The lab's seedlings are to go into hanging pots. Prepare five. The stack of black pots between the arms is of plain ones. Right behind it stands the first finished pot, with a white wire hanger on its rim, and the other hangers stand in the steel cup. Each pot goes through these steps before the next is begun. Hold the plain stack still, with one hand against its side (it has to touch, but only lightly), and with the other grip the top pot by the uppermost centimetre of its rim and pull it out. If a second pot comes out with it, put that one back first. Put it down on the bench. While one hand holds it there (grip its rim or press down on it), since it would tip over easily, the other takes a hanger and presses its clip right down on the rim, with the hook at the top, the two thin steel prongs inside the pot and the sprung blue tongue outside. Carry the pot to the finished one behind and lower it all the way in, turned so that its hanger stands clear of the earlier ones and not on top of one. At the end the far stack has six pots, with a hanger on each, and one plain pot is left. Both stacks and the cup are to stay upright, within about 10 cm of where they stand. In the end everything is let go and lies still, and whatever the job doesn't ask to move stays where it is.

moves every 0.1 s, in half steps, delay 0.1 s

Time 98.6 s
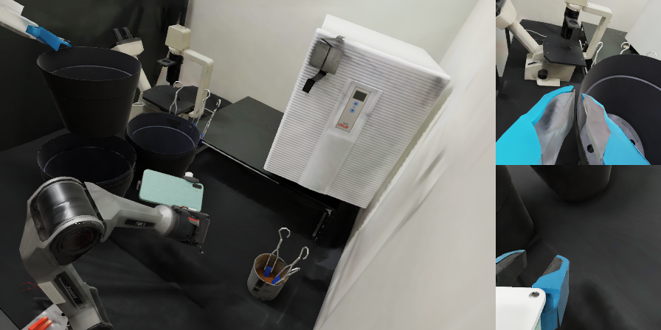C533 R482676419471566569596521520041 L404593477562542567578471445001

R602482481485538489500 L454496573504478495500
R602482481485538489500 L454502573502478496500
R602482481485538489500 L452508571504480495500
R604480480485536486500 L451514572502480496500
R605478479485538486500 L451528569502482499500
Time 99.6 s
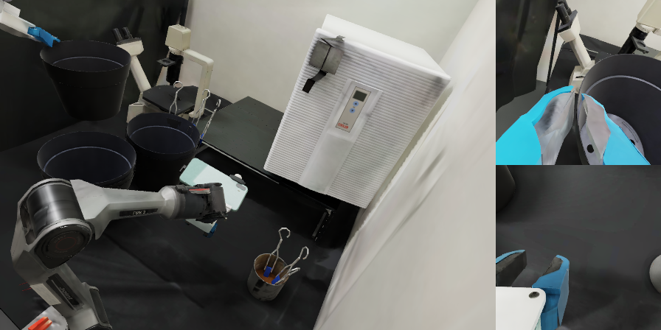C533 R514668414508579560595511472041 L386603503542541581590472467001

R602484478488536487500 L481570526502498506500
R602484478488534487500 L485568520505498507500
R601482479488532487500 L489566515503500505500
R600482478488532487500 L489562513505500504500
R600482478488532484500 L493560507505500504500
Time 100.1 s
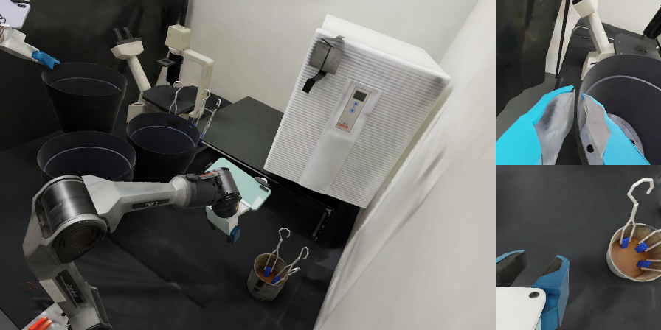C533 R533665410528583548585502447041 L383624508538547580592478469001

R601482479488534484500 L495562506505500504500
R602480481488532484500 L500562503505502504500
R600480482491532484500 L507560500505504504500
R574484486493522487500 L506534498506502501500
R565486488493518487500 L508526497507502500500
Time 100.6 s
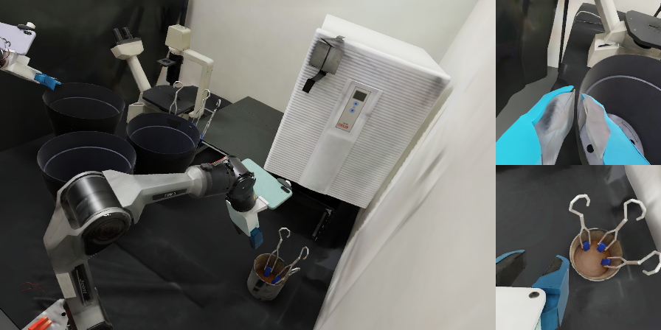C533 R549662407542584534571493430041 L383641509538549578593481467001

R563486492493516487500 L511522495507502500500
R563484492493514487500 L511524495506502501500
R555486490492512489500 L510518493
R544488493493508490500 L504514495
R537492493494506492500 L499512496
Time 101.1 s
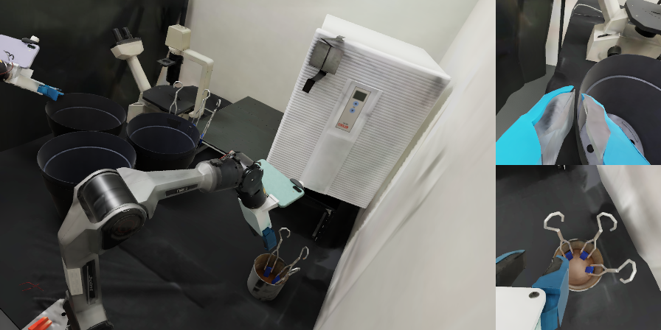C533 R558660407549583528563488423041 L385648508538549578592482466001

R534494496495506493500 L496510498
R532494497495504493500 L496506498
R532492497495504493500 L495508496502500499500
R531492495494504492500 L495512496
R528492495494504492500 L494516495498500501500
